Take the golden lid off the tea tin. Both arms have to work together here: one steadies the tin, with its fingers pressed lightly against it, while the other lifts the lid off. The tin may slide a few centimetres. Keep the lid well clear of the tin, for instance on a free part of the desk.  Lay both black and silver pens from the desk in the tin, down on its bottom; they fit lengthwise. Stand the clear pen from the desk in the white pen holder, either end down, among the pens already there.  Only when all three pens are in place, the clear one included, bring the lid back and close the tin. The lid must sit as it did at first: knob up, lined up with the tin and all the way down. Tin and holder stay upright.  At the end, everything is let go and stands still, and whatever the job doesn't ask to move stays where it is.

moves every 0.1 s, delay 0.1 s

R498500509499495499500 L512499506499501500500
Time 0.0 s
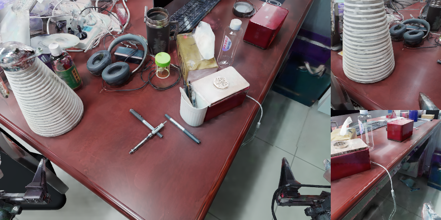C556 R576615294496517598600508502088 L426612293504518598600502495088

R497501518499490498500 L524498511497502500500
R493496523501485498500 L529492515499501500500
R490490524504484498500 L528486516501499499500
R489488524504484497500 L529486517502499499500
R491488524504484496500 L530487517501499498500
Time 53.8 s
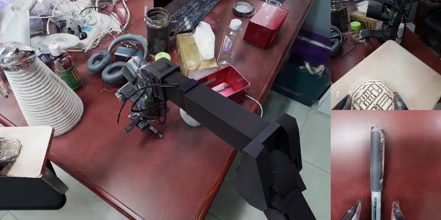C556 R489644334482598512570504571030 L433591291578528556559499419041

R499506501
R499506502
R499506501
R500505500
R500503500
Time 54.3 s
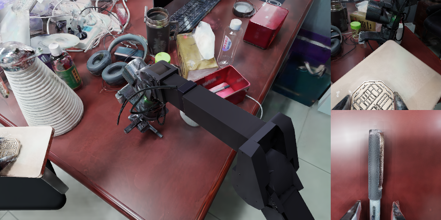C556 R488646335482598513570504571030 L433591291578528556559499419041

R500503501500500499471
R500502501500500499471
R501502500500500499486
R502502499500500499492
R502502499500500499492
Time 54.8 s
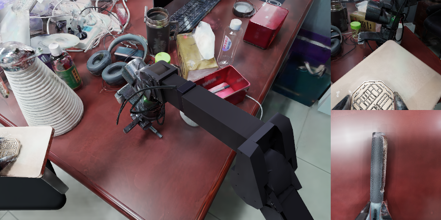C556 R488646335481597512570504571009 L433591291578528556559499419041

R502502499500500499492
R502502499
R502502500
R502502499
R502502499
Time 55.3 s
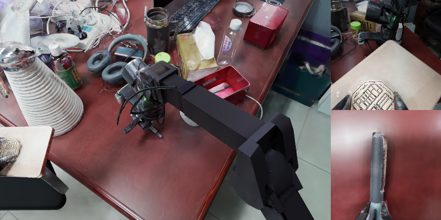C556 R488646335481597513570504571009 L433591291578528556559499419041

R501502500
R501502500
R501501499
R501501499
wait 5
R501489500
R501477500
R504458500
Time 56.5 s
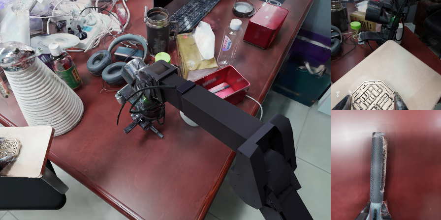C556 R489645334485598511570503571009 L433591291578528556559499419041

R505442501501500503492
R508447501501507505492
R511461499500514507492
R511468500500518508492
R509464503502520510492
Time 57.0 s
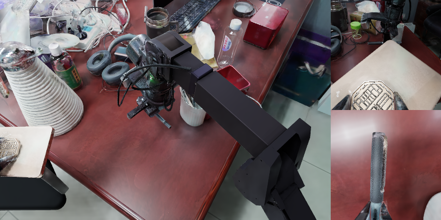C556 R495629334486598511577504563009 L433591291578528556559499419041

R510465503503521510492
R512468504503521510492
R513469506503521511492
R514470507503521511492
R515471507503520510492
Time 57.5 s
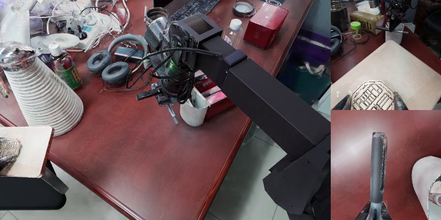C556 R505618333483597516593510534009 L433591291578528556559499419041

R515473506503520510492
R517475506503520510492
R518477508503521510492
R518479509504521510492
R519480509504521510492
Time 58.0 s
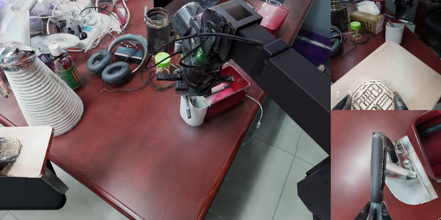C556 R517612334483596521598518498009 L433591291578528556559499419041

R519481511504520510492
R520483512504520509492
R520487512504520509492
R520489512504520509492
R520490515504521509492
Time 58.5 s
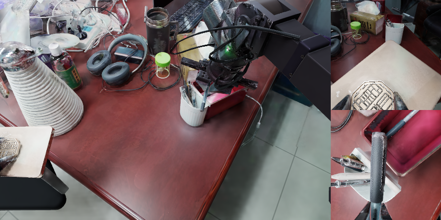C556 R530610336484595526591524467009 L433591291578528556559499419041

R519492516505521509492
R518495516505520509492
R518496517505520509492
R517499519505520508492
R513500519505519508492
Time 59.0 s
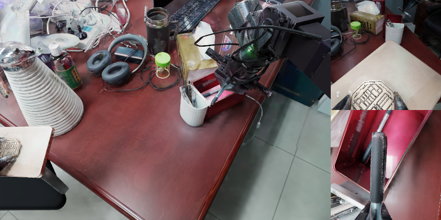C556 R541614341487594531573530438009 L433591291578528556559499419041

R506496516505513506492
R503497515505511505492
R502500514504511505492
R502500515505511505492
R501499513504509505492
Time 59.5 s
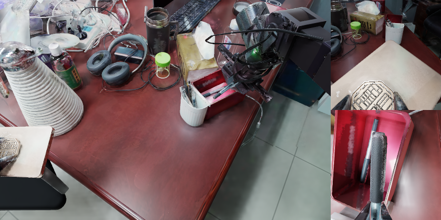C556 R545618345489594533558533425009 L433591291578528556559499419041

R499495511505505504492
R498495511505506504492
R497496511505508504492
R498497512504509504492
R498498512504509505492
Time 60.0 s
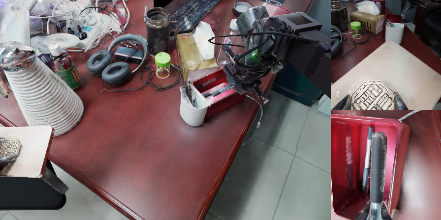C556 R546620346490593534549534420009 L433591291578528556559499419041

R497495511504507504492
R497491510505504503492
R497491508505502503492
R496490508505501502492
R496490507505500502492
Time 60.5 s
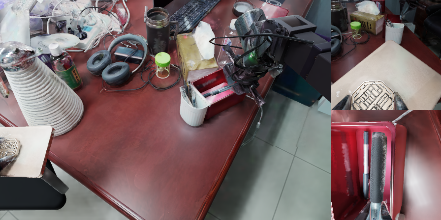C556 R546622347492594534542534416009 L433591291578528556559499419041

R496489507505500502492
R496491506504500502492
R497492504503500502492
R498495502
R499497501
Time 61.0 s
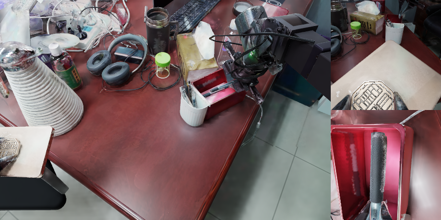C556 R545620349490592538541538417009 L433591291578528556559499419041

hold
hold
hold
R497503505498500499492
R494506511496499497492
R493511512494499496492
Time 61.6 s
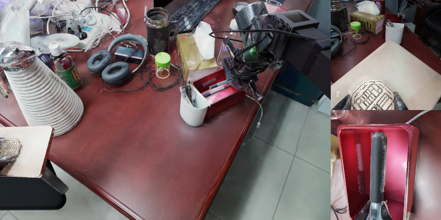C556 R544618351490592538541539418009 L433591291578528556559499419041

R494514509492499495492
R496515509493500495492
R496518508492500495492
R498524503492499495492
R501529498492499495492
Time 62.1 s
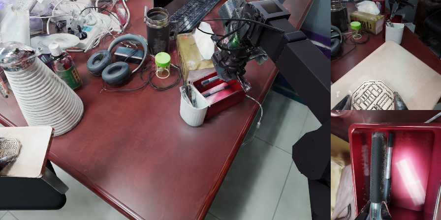C556 R540624358494595530544530415009 L433591291578528556559499419041

R502528498493499496492
R501525500494499496492
R501520499495500497492
R502517498496499497492
R502514498497499497492
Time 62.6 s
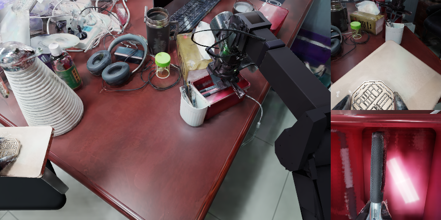C556 R540634358497597522545521413009 L433591291578528556559499419041

R501513499497499497492
R501511500497499498492
R501511498497499498492
R502512497497499498492
R502512498497499498492
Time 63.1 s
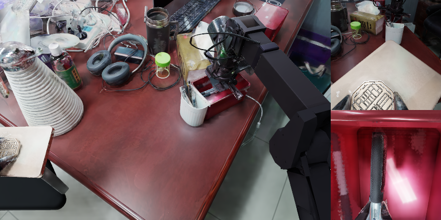C556 R540637358498598520546518413009 L433591291578528556559499419041

R501512499497499498492
R502510498498499498492
R502506497498499498514
R502503498499500498510
R502501499500500498507
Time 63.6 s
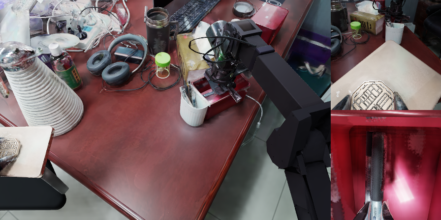C556 R540640358499598518546517413015 L433591291578528556559499419041

R502503498
R501501499
hold
hold
hold
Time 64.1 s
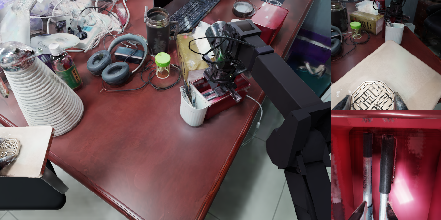C556 R540641358500598518546516413018 L433591291578528556559499419041

hold
hold
R500490498501500501500 L509493505499498500490
R500479498503500502500 L517486510498497501490
R500469498506500503500 L522487517498495501490
R500467498506501504500 L524494522496493500490
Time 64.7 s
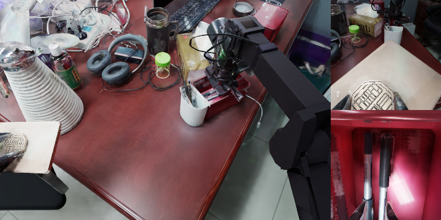C556 R541636357500598520546518413018 L438588292577529556559500419041

R500469500506501504500 L525496525496491499490
R500472499505501504500 L525495526497490499490
R504480497508494502517 L525496526498490500490
R506486496510487501517 L524496526499490501490
R506486501513483500525 L524497526500491501490
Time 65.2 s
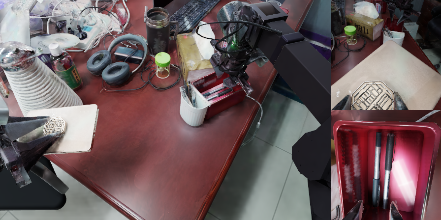C556 R542623354495595530551529419034 L455588302573534559564494424041

R506486504514482500518 L525496527501491501490
R507487503514482500526 L526494527502491501490
R506486503514481500518 L526491527503490500490
R506485503514481500526 L525491527503490500490
R506486503514480500518 L526491527503490500490
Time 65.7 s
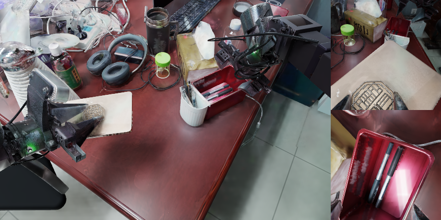C556 R547618354487589544568541439071 L469590310568539562570492429041

R506486502514480499512 L526491526503491499490
R506486502514481499505 L526491526503491499490
R506486503514481499500 L526490526503491499490
R507487503514480500500 L527490526503491499490
R508488503514480500500 L527491526503491498490
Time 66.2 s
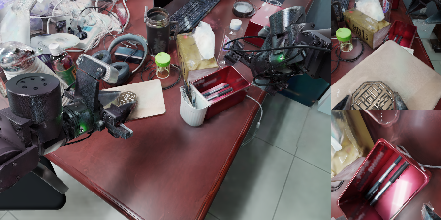C556 R553613354473579555583548473087 L485592320561543566576492435041

R508487503514480499500 L527491525503491498490
R508488503514480499500 L528491525503491498490
R508490502514480499500 L528490525503492498490
R509493502514480499500 L527491525503492498490
R509494503514480499500 L527492525503491499490
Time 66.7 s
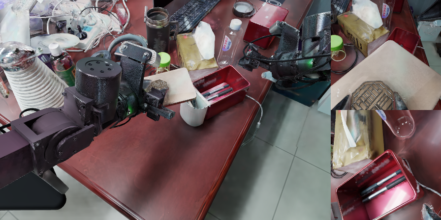C556 R558610354459570559587549502087 L499593329557545569580491440041

R509496502514480500500 L527494524502491499490
R509498502514480500500 L527496523501491499490
R509503502514479499500 L526496523501491499490
R508506501514479499500 L526497523501492499490
R507507500514479500500 L526497523502492499490
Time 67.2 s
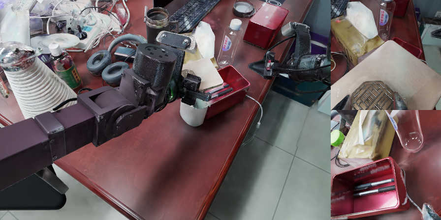C556 R565610355444559558583544536087 L515596338551547572584490447041

R506507500514479500500 L526498523502491499490
R505507500514480500500 L526499522501491499490
R505506499514480500500 L525499522501491499490
R504508498514479500500 L524502522501491499490
R504509497514479500500 L524504521501492499490
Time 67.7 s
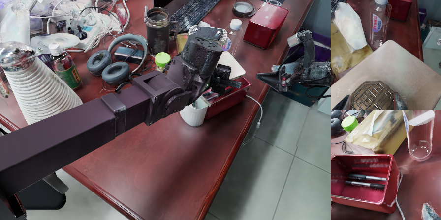C556 R570614356429550550569532565087 L530599348545550574588490454041

R503510497514480501500 L524507520501492500490
R503510497514480501500 L523508520501491500490
R501510496513480501500 L517512517501491500490
R500509495512482502500 L511513513501492500490
R498506495509487503500 L505507510502493500490
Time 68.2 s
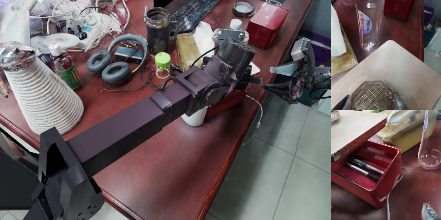C556 R572620356418545536547516587087 L542609355539553575591489460041

R498505496508488503500 L501503508503493499490
R498504498508488503500 L499501506503493498490
R498505497507489503500 L499501506503494498490
R498503497506492503500 L499498506503494499490
R498499498504496504500 L498495506503495499490
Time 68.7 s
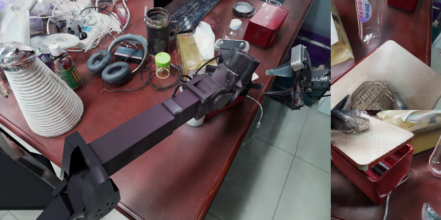C556 R572624356413543526531506595087 L544616356535555576593489465041

R498496499502498504500 L497495504503496500490
R499496500501500504500 L497497504502496501490
R499497500500500505500 L497496505502496501490
R499497500500500505500 L496497504503496500490
R499498500500500503500 L496496504504496500490
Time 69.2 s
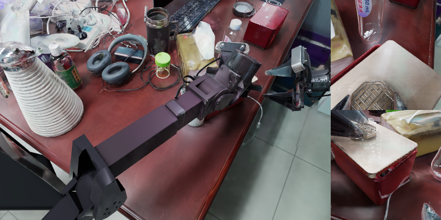C556 R572624356412541524528504596087 L545619357533558575593491466041

L497491505504496499490
L496488504504497499490
L496488504504497499490
L497488504504497498490
L497488504504497499490
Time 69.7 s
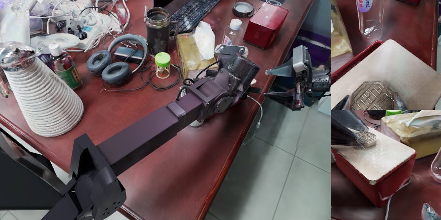C556 R572623356411539524528504596087 L545621357533558575594491466041

L496488504504497499490
L497488504503497499490
L499489503503498498490
L499493502
hold
